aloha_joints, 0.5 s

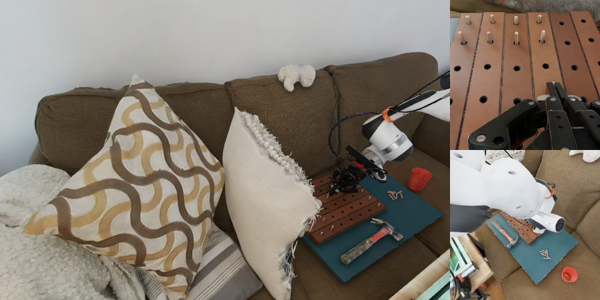R joints -47 78 26 -93 24 133 33, 509 -22 96, 0 82 -58, 100 0 1, 4. Camera 1 733 880, 70 -37 -60, -43 -90 5
[-0.829, 1.362, 0.452, -1.622, 0.425, 2.316, 0.571, 0.04]

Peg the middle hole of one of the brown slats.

[-0.822, 1.354, 0.446, -1.618, 0.428, 2.306, 0.586, 0.00]
